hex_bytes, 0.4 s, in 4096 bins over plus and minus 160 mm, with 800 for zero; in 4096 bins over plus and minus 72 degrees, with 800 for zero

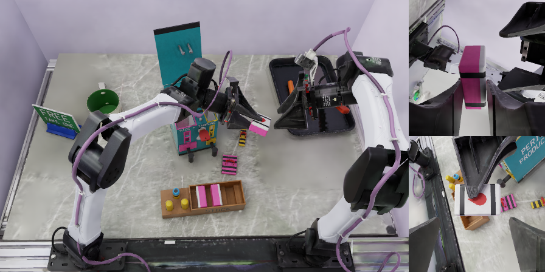R 210 699 468, -92 38 9, 28 49 83, 87. L 152 736 472, 96 24 -16, 28 -87 41, 26. Camera 975, 2 87 50, 100 -3 0

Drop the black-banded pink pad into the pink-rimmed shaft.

8008008008008008000798058047FE800800800FFF
